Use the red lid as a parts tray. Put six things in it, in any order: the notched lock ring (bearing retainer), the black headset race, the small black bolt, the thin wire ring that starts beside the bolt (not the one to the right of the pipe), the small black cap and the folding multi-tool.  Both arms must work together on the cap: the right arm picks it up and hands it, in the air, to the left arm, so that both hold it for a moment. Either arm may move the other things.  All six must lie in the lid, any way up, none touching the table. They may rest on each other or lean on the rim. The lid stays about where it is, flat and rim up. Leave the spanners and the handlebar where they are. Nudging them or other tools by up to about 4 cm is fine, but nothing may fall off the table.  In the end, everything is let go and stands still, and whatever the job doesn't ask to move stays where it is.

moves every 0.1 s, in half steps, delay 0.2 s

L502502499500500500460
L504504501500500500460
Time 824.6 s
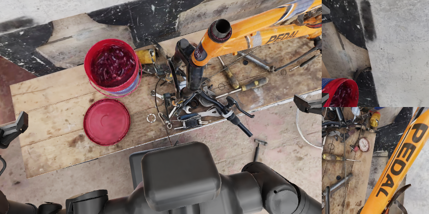C580 R606661295456560567585503553106e634658188 L388658283521526594598500478107e400699187

L504502501500500500460
L503502501500500500474e499496492
L503500501500500500487e499496490
L497502499500500500495
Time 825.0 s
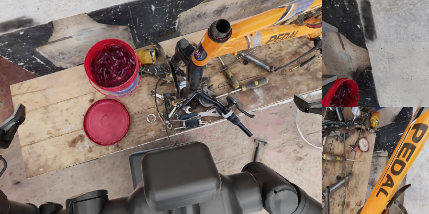C580 R606661295456560567585503553106e634658188 L389658283521526594598500478063e400699187

hold
hold
L499498498497500503500e494494496
L503494497494502515500e484476484
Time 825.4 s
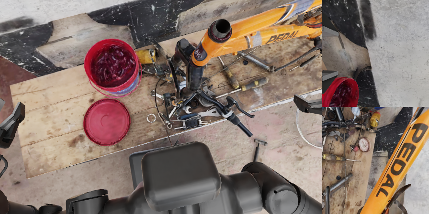C580 R606661295456560567585503553106e634658188 L389658283521526594598500478055e400698185

L512488498491508530500e472454467
L527490499485516543500e461430458
L548496505477526552500e453408459
L574508513473536559500e449388468
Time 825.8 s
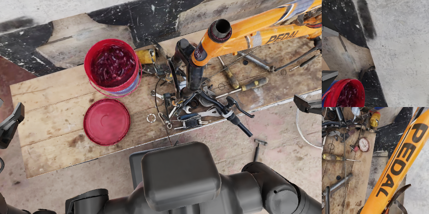C580 R606661295456560567585503553106e634658188 L390657283521530593597509476055e398694183

L599526518468548563500e449378487
L621552515463558561500e453374511
L637572507462566557500e459378535
L642588491460572551500e466392556
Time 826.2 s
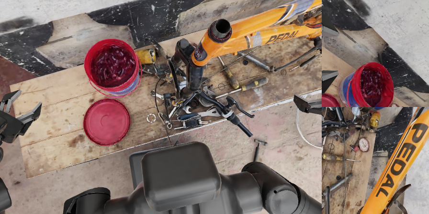C580 R606661295456560567585503553106e634658188 L407658285526558577572542444055e387670178

L637596474460572545500e475410571
L622592462463568535500e484430579
L601580456469558527500e490452573
L573562461478544518500e496470558
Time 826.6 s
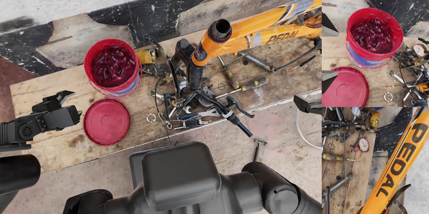C580 R606661295456560567585503553106e634658188 L434674283532584543519539410055e381650188

L546538472487528511500e499486536
L518518485493512504500e499494517
L507504496
hold
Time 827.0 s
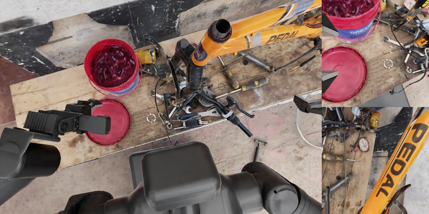C580 R606661295456560567585503553106e634658188 L447684276530592523490527404055e379644198

hold
hold
L507506502499502498500e500498506
L528524508496506493500e501494523
L553546514491512484500e501490546
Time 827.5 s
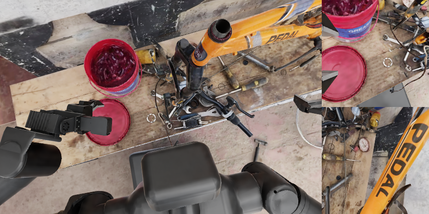C580 R606661295456560567585503553106e634658188 L448684276531593522489527404055e379644200

L577568515484516478500e505488566
L592586512480514473500e509488583
L602600504477510470500e514492594
L602608498473504469500e522498598
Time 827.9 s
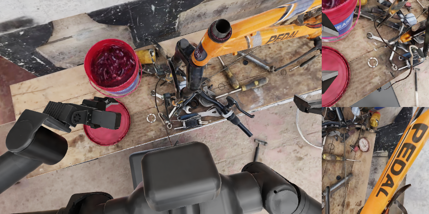C580 R606661295456560567585503553106e634658188 L461694280545588514484524404055e380642209

L596610491472496471500e529504600
L582610487475490477500e533510592
L565604487477486482500e533516580
L549592488479484488500e533518567
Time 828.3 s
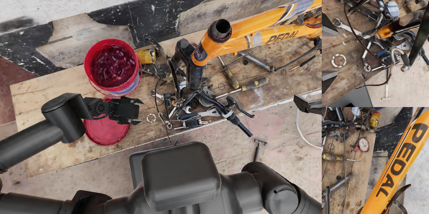C580 R606661295456560567585503553106e634658188 L482713281564577502489512401055e384642228

L532574489485486492500e527516550
L516548491491492497500e516510530
L503522495e506504513
L499506498
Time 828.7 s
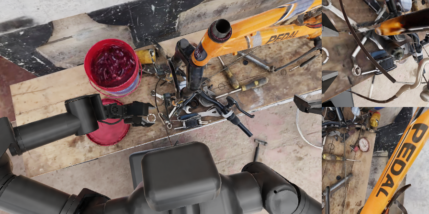C580 R606661295456560567585503553106e634658188 L491729279571571501500501400055e390644240

hold
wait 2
L498524501e504512507
L496564501e509532516
L494578496e512540517
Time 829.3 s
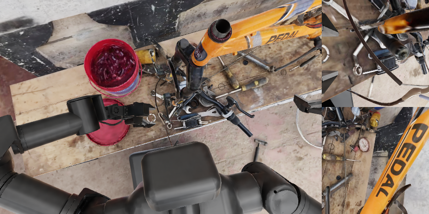C580 R606661295456560567585503553106e634658188 L492731279571570500500500400055e391646241

L494548489e507524508
L498514494
hold
hold
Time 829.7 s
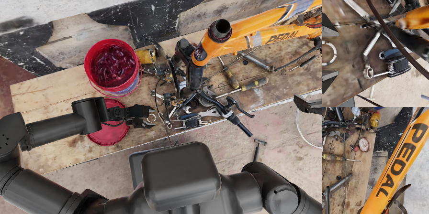C580 R606661295456560567585503553106e634658188 L491741279571571500500500400055e392651244

hold
L498504501
L498508501
L498508501500500500460
L499504498500500500460
L497504499501500502460
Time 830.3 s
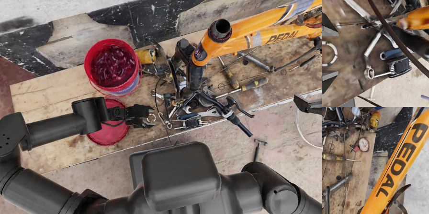C580 R606661295456560567585503553106e634658188 L491742279571570500500500400049e392651244

L496504499501500502461
L496504499501500502461
L496504499499500503461
L496492499
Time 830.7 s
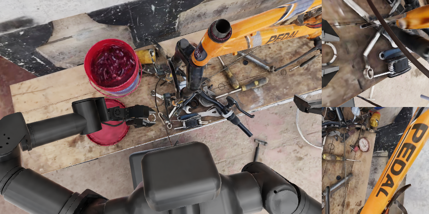C580 R606661295456560567585503553106e634658188 L491742279571570500500500400039e392651244

L497480499
L501470502
L501466504
L501474504
